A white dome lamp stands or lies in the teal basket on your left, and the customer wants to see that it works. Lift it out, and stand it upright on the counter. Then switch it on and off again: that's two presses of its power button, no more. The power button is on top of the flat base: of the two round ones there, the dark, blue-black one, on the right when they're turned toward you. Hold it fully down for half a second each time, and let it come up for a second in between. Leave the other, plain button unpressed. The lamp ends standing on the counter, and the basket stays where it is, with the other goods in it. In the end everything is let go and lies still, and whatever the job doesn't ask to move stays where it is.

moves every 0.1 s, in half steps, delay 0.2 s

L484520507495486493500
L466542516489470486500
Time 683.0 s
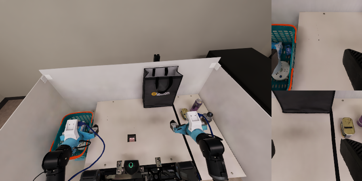C548 R564656326494566575600499509093 L423653318497563578600499505093

L440580523478446477500
L419604532470428473500
L408620531469414475500
L403624527469410478500
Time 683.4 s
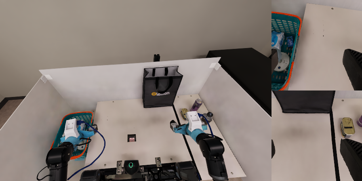C548 R564656326494566575600499509093 L416663320487572568596491528093

L401622523474408484500
L401622520478406489500
L401622517483408496500
L402624513486410501500
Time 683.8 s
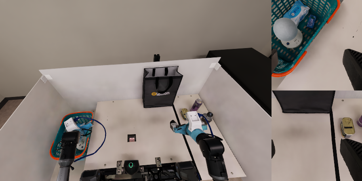C548 R564656326494566575600499509093 L400684324467585540568492573093

L410620509491424505500
L418618505494436508500
L437596505498460506500
L452576505501480506500
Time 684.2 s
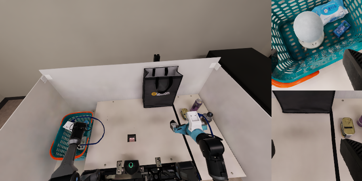C548 R564656326494566575600499509093 L385705325453587513528500596093

L472544506500494503500
L485522503
L493510502
L496506499
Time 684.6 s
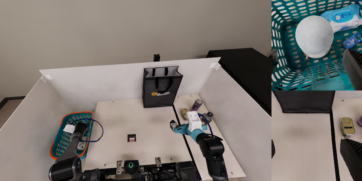C548 R564656326494566575600499509093 L380714326450586509520501598093

L497506497
L497506497
L497506497
L498504499
hold
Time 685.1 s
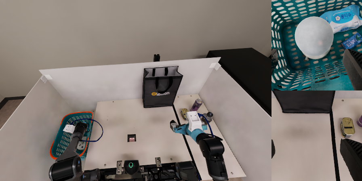C548 R564656326494566575600499509093 L379714326450586509520501598093

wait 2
L483526505
L466550511502498501500
L456570513
L456574513
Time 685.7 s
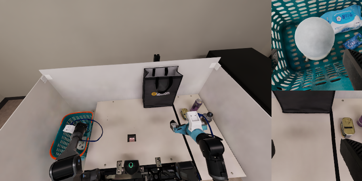C548 R564656326494566575600499509093 L377718326450586508519502598093

L466562511500502500500
L472548508
L477540507
L479538506501500498500
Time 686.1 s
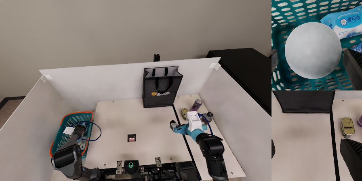C548 R564656326494566575600499509093 L371730328450586508519502598093

L486524504501500498460
L493510502501500498460
L500504500501500498460
L500504497498498499460
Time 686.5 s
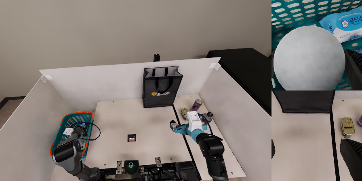C548 R564656326494566575600499509093 L368734329450586509520501598088

L500504497498498499460
L498490499
L498474499
L499448502502500501490
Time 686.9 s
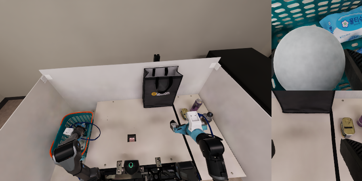C548 R564656326494566575600499509093 L368734329450586509520501598088

L499424502
L495430506503498505490
L492446509503500505490
L495464509505500504490
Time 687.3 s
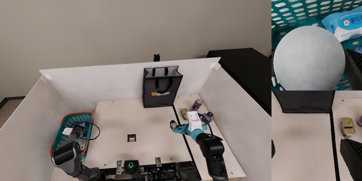C548 R564656326494566575600499509093 L368729328451587507519503598088

L495470509505500504490
L495470509506500505490
L494470511506500505490
L495474509505500504490
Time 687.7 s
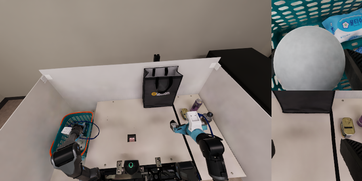C548 R564656326494566575600499509093 L368727327451587507518502598088

L498484509
L501494506
hold
hold
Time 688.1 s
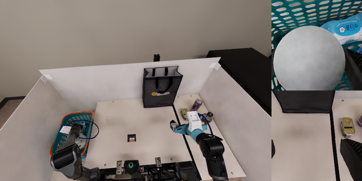C548 R564656326494566575600499509093 L367724329450586508518501598088

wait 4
L497468503500500503490
L495438506
L495390519502506504490
L497358529503512505490
L508348548505528507490
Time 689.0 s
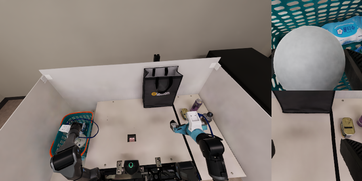C548 R564656326494566575600499509093 L367716330449585509518501598088

L516348562508538509490
L533358576508552512490
L545362584511558514490
L570378588510566513490
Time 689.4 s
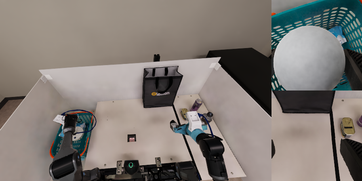C548 R564656326494566575600499509093 L369691339448583521535498594088

L590392592510572510490
L616428592505576507490
L633458593502578501490
L643492591496576499490
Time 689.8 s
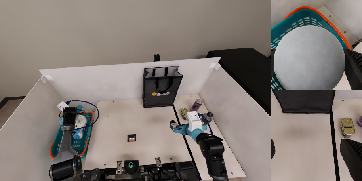C548 R564656326494566575600499509093 L383673354457579543568498573088

L646516593491574498490
L644536592490572500490
L643546591490570500490
L636560583494566501490
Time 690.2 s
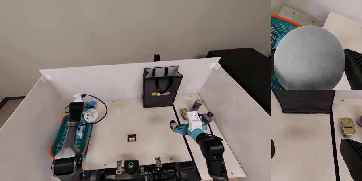C548 R564656326494566575600499509093 L407675367479583552593500538088

L630568578497562500490
L591574559501544498490
L555576543504526498490
L524564527507510498490
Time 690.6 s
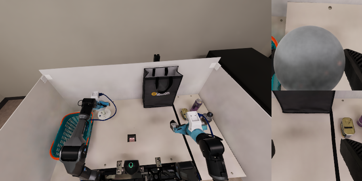C548 R564656326494566575600499509093 L427687377497587549600502503088

L509554520508504499490
L503538518508500499490
L502528520508500499490
L500518518508500499490
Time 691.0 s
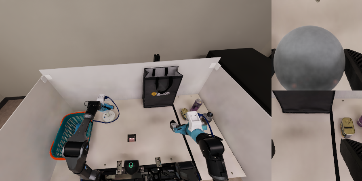C548 R564656326494566575600499509093 L430697378500587549600501499088

L501520514506500499490
L502518510504500498514
L501516508503500500505
L501516506
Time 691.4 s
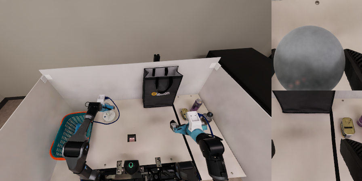C548 R564656326494566575600499509093 L430698379500586552600501498088

L500518503
L502518501
L502518501
L502518501
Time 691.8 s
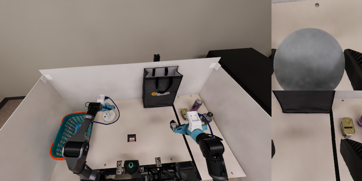C548 R564656326494566575600499509093 L430698380500585553600501498092

L502516501
L499512502
L499510502
L500508500
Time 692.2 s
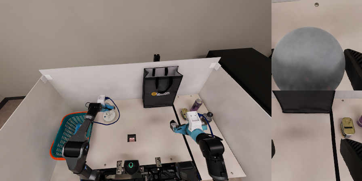C548 R564656326494566575600499509093 L430699380500585553600501498092

L500504500
hold
hold
hold
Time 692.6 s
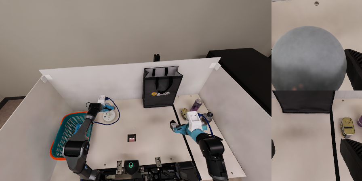C548 R564656326494566575600499509093 L431700380500585552600501498092

hold
L498472483
L499446466501498498500
L499430438513490485500
L501424416523482472500
L505464421532478467500
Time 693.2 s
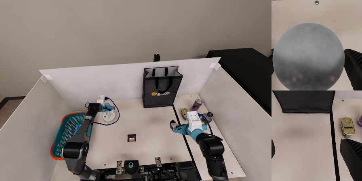C548 R564656326494566575600499509093 L430695376501584554600500498092

L505500440536476465500
L511536468536486478500
L515552484537494489500
L516556503536502503500
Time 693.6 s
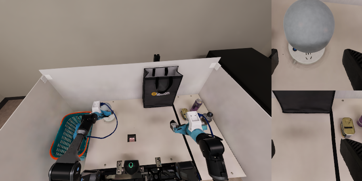C548 R564656326494566575600499509093 L432694364508574567598483507092

L520554514535506513500
L516548528533502517500
L509548536531498515500
L499542543531490512500
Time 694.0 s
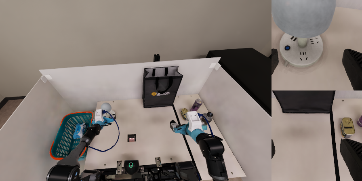C548 R564656326494566575600499509093 L436706364507561579599486502092

L495536545532486508500
L492528545533484504500
L489522542533482501500
L489518542525486497500
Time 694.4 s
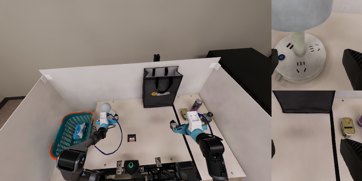C548 R564656326494566575600499509093 L436714371500547588600493504092

L490514541520490498500
L493506528513494497500
L496494517508496496500
L498488509505498497500
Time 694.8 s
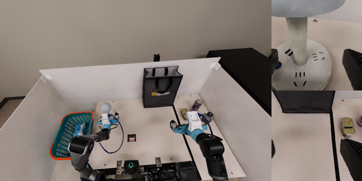C548 R564656326494566575600499509093 L435719377494538592599492510092

L499490507
L499490507
L499490507
L499492504
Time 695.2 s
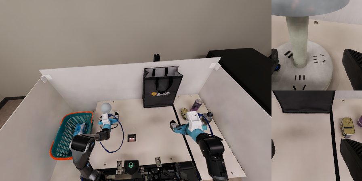C548 R564656326494566575600499509093 L435718378494537593599491510092

L499496502
hold
hold
hold
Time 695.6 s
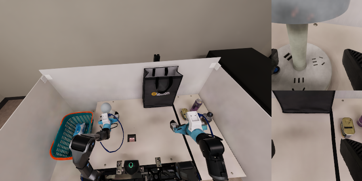C548 R564656326494566575600499509093 L435717378494536593599490510092

hold
L498502493
L496504486
L496512486
L497520487
L498530493
L498538496
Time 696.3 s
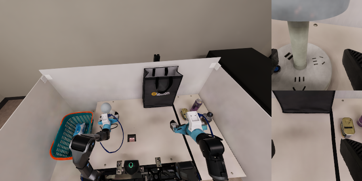C548 R564656326494566575600499509093 L435717377494535594599490510092

L497546487
L498550480
L498538480
L497534482493498499500
